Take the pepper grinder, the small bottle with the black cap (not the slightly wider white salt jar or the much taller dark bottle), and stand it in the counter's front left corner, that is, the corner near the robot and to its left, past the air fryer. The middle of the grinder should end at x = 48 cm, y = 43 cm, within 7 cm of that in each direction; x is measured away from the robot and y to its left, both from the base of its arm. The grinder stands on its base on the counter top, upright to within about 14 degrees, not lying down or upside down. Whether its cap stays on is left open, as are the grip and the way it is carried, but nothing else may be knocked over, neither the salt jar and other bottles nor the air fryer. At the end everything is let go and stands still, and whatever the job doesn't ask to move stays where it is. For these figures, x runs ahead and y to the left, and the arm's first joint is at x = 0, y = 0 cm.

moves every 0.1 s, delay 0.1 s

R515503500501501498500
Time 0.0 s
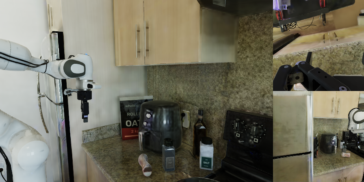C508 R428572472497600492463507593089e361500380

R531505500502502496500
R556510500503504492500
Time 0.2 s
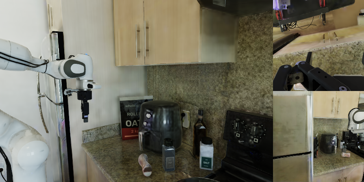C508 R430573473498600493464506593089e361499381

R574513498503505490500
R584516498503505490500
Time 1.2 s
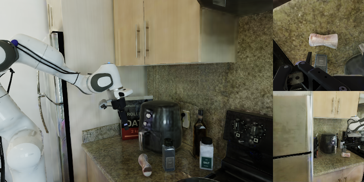C508 R490584472527596502480503598089e380490401

R591513504504506489500
R584512504504506490500
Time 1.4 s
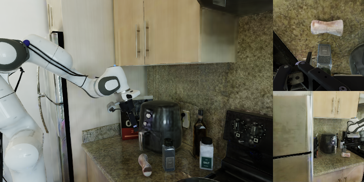C508 R503586472532595503483502599089e388489405

R576512504503506491500
R560508504502505493500
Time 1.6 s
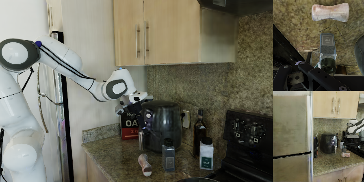C508 R514588472537593504486501599089e395489409

R547505505502504494500
R531501504501502496500
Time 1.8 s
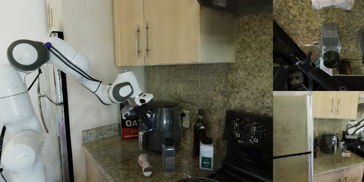C508 R521590472539592504488500599089e401489411

R519498503501501497500
R511496501
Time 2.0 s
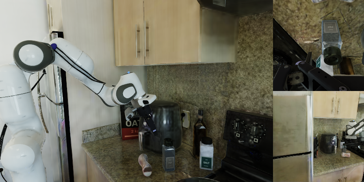C508 R524590473540592505489500599089e404490411

R508495500
R507495499
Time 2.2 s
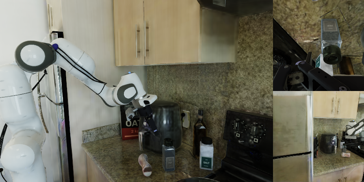C508 R524590473540591505489500599089e404490412

R506496499
R505497499
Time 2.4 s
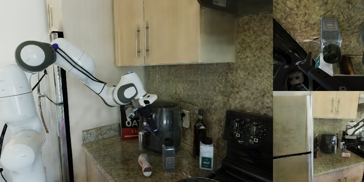C508 R525590473541591505489500599089e404490412

R504499499
R502500500
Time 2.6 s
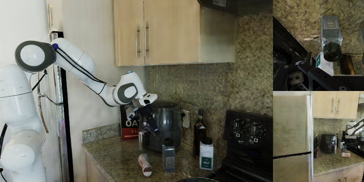C508 R525589473542591505489500599089e404490412

hold
hold
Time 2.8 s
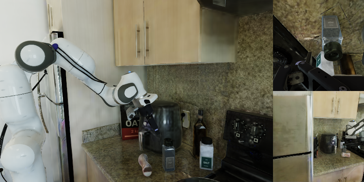C508 R526589473542591505489500599089e405490412

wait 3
R506509502
R512518503
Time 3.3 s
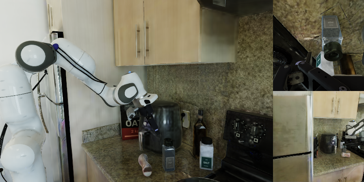C508 R526589473542591505489500599089e405490412

R521532506500499500500
R528544507
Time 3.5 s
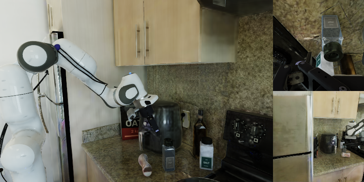C508 R528593473542590505489500599089e408490413

R532552508500498501500
R533556508
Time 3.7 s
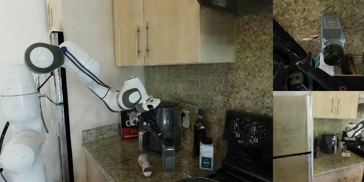C508 R531600474542590505488500599089e415492415

R528547507
R523538506
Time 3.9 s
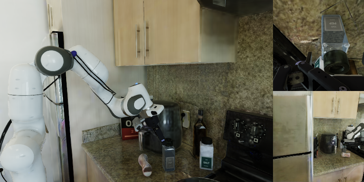C508 R536608474542591505487500599089e422495417

R516523505
R511513504
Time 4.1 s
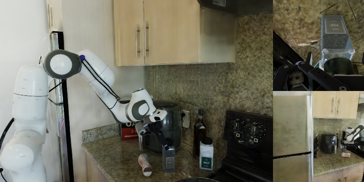C508 R538614475541591505487500599089e427497418

R506504503
R503500502
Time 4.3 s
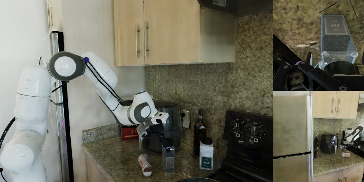C508 R540615475541591505487500599089e429498419

R501498501
R500498501
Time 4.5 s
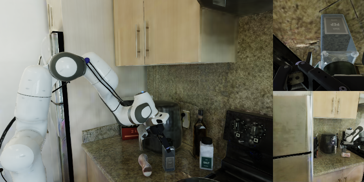C508 R540615476541591505487500599089e429498419

hold
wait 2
R499499500500500500460
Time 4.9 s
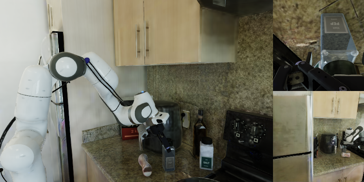C508 R540615476541591505487500599089e429498419

R499499500500500500460
R499499500500500500460
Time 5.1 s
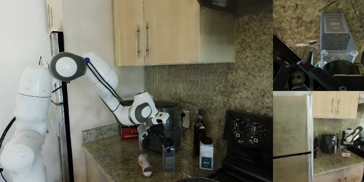C508 R540615476541591505487500599076e429498419

R499499500500500500460
R500499500500500500460
